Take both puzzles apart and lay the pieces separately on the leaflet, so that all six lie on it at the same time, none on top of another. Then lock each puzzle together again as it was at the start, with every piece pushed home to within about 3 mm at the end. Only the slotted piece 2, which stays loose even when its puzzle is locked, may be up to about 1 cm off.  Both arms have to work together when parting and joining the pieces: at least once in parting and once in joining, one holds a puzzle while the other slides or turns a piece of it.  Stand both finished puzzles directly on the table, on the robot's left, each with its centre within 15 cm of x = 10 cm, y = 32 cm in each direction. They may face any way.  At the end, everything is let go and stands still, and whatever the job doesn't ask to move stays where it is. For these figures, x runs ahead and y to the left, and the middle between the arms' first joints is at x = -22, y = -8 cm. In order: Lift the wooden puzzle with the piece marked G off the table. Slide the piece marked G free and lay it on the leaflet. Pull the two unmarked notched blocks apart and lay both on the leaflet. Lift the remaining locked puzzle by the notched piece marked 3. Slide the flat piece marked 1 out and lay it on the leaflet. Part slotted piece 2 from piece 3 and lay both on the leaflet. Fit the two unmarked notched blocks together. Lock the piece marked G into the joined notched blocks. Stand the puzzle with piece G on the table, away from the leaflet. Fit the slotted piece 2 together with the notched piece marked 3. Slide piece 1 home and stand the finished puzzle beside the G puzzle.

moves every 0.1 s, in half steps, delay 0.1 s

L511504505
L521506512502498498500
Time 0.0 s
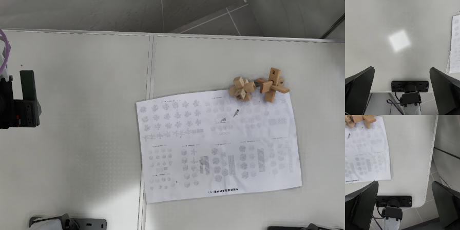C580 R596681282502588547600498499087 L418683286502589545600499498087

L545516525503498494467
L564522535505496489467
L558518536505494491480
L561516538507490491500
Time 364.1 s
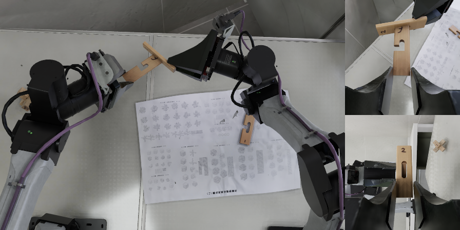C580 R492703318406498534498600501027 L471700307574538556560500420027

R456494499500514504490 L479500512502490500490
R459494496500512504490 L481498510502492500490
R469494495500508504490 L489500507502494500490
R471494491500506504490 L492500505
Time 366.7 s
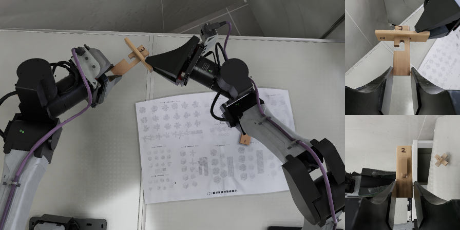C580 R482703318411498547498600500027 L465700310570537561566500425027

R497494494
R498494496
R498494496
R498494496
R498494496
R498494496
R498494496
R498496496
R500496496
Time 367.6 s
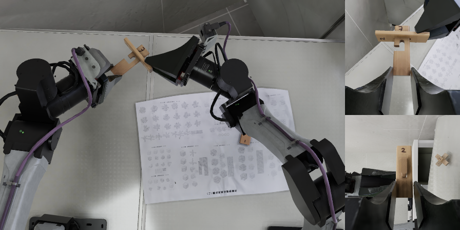C580 R481703318411498546497600500027 L465699310570536562566501425027

hold
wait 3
R498498496
R496498496
R493498495
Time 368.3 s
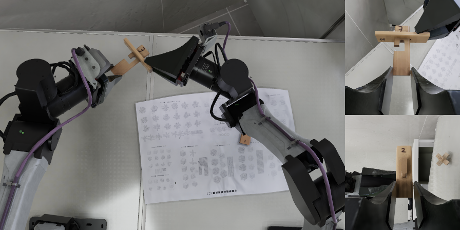C580 R481703317411497546497600500027 L465699310570536561566501425027

R489500491
R485500490
R481500488 L500502498
R483500488
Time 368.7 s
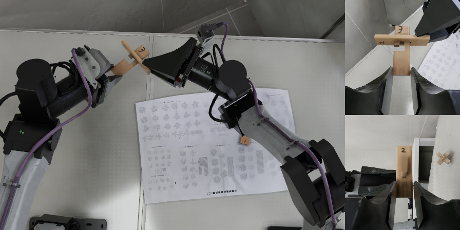C580 R480703316411497545497600501027 L465699310570536561566501425027

R478500486
R476500483
R476500483 L500504498
R476500483
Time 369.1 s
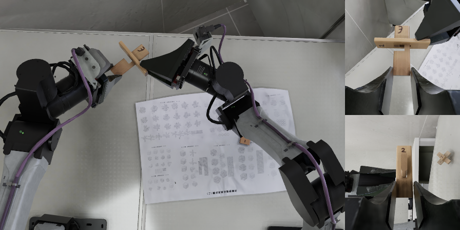C580 R477703314410497544497600500027 L465699310570536562566501425027

R485500490 L498504498
R487500493 L500504498
R487500491 L502504498
R487500491 L502504498
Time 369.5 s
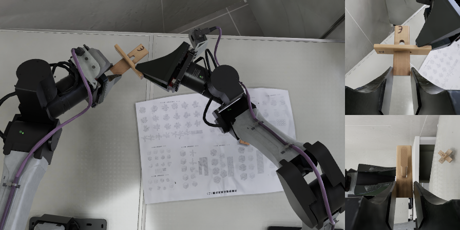C580 R476703314411497545497600500027 L465699310569536562567501425027

R489500491 L504504496
R489500491 L504504496
R489500491 L504504496
R489500491 L504504496
R489500491 L504504496
R489500489 L504504496
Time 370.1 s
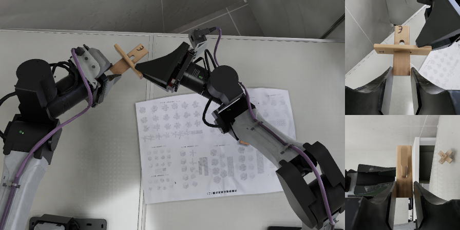C580 R476703314411497545497600500027 L465699310569536563567501426027

R491500491 L504504496
R493500491 L506504495
R493500491 L506504495
R493500491 L506504495
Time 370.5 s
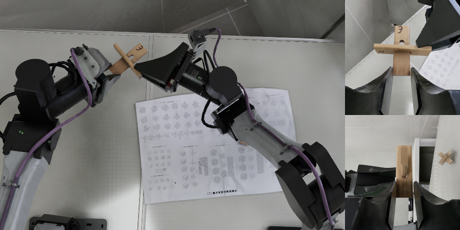C580 R475703314411497546497600500027 L464699310569536563567502426027

R493500491 L506504495
R493500491 L506504495
R495500491 L506504495
R493500491 L504504496
R493500491 L504504496
R495500491 L504504496
R495500491 L504504496
R495500491 L504504496
R495500492 L506504495
R499500494 L508504495
R502500496 L508502495
R504500498 L508502495
R508500501 L509502493
R510500503 L509502493
R510500503 L509502493496504498490
R510500501 L509504493
R508500501 L509502493
R504500498 L509502493
R502500496 L509504493
R497500492500496500490 L507504493
R495500491 L508502495
R493500489 L508502495
R491500487 L506502495
R491500487 L506504495
R490500485 L506502495
R490500485 L506502495
R490500485500494500490 L506502495
R491500487500494500490 L506504495
R491500487500494500490 L508502495
R492500487500494500490 L508502495
R492500487500494500490 L508502495
R491500487500494500490 L508502495
R491500487500494500490 L508502495
R491500487500494500490 L506502495
R492500487500494500490 L506502495
R492500487500494500490 L506502495
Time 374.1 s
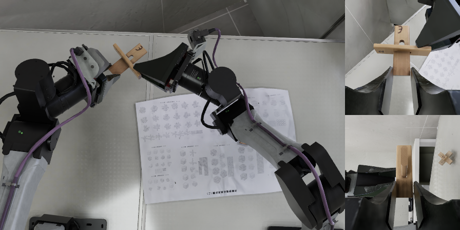C580 R474703313411497545497600500027 L465699310570536562566501425027

R498500496
R504500504
R517500522500508500490 L496500504
R521498528500508500490 L497500506500494502490
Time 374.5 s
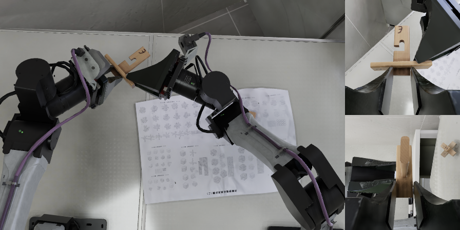C580 R471703308409497540497600500027 L465700309572536560564499423027

R521500528500508500490 L497498506500494502490
R521500528500508500490 L497498506500494502490
R521500528500508500490 L497498506500494502490
R521500528500510500490 L497498506500494502490
R521498528500510500490 L495498507500494502490
R519498526500508500490 L495500507500494502490
R519498526500508500490 L494498505
R519498526500508500490 L494498505
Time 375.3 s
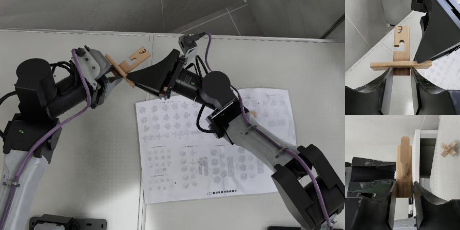C580 R472703309409497540497600500027 L466700309571537560564500423027

R519500526500508500490 L494498505
R519500526500508500490 L494498505
R517498522500508500490 L494498505
R514498521500508500490 L494498505
R514498521500508500490 L494500505
R517498522500508500490 L494498505
R517500522500508500490 L494498505
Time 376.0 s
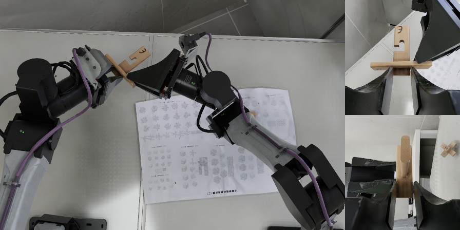C580 R472703309409497540497600500027 L466700309571537560565500424027

R517498522500508500490 L494498503
R514498521500508500490 L494498503
R514498521500508500490 L494498503
R515498523500508500490 L494500503
R517498522500508500490 L494500503
R517498522500508500490 L496498502
R517500522500508500490 L494498503
R517498522500508500490 L496500502
R514498521500508500490 L496498502
R514498521500508500490 L494500503
R514498521500508500490 L494500503
R517498522500508500490 L496498502
R517500522500508500490 L496498502
R514500521500508500490 L494498503
R514498521500508500490 L494498503
R514498521500508500490 L494498503
R514498519500508500490 L496500502
R512498519500508500490 L496500502
R512498519500508500490 L496500502
R510498517500508500490 L496500502
R510498517496508502490 L496500502
R510496517492506503490
R510496517494508503490
R510498517498508500490
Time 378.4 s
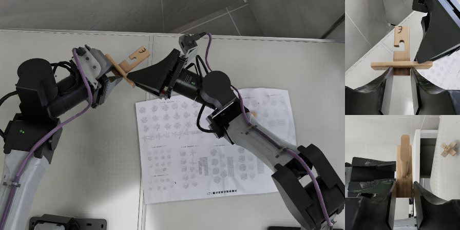C580 R472703309409497540496600499027 L466700309570537561565499424027

R510500517506508497490
R512502519513508494490
R512502519509508495490
R510500517506508497490
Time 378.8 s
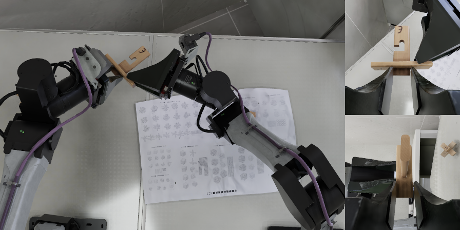C580 R472703309409497540497600501027 L466700309570537561565499424027

R510498517500508500490
R510498517498508500490
R512498517498508500490
R512498517498508500490
R512498517498508500490
R510498517498508500490
R510498517498508500490
R510498515498506500490
R510498515498506500490
R510498515498506500490
R510498517498506500490
R510498515498506500490
R510498517498506500490
R510498517498506500490
R510498517498506500490
R512498517498506500490
R514498519498508500490
R519498522500506500490
R521498524500506500490
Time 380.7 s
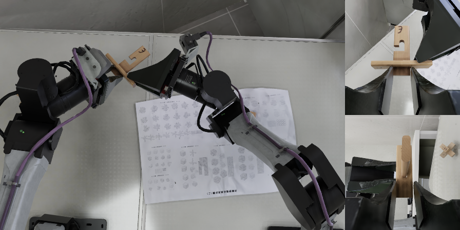C580 R472703309409497541497600501027 L466700309570537561566499425027

R521498524500506500490
R518498520 L500498500
R513498513
R509498509
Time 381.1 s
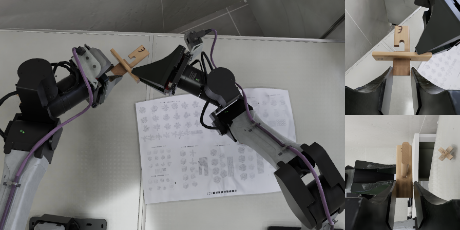C580 R474703312410497543497600501027 L465700310570537561566500425027

R505498506
R502498504
R500498502
R498498500
hold
hold
R502498504
R502498504
R502498504
R502498504
R502498504
R502498504
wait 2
R500498500500500500521
R500498500500500500521
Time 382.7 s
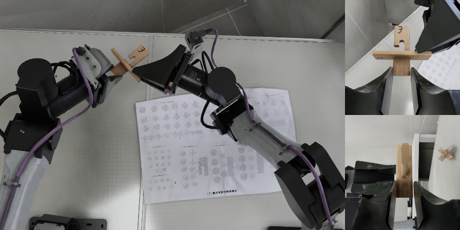C580 R475703312410497543497600501028 L465700310570537561566500425027

R500498500500500500519
hold
hold
hold
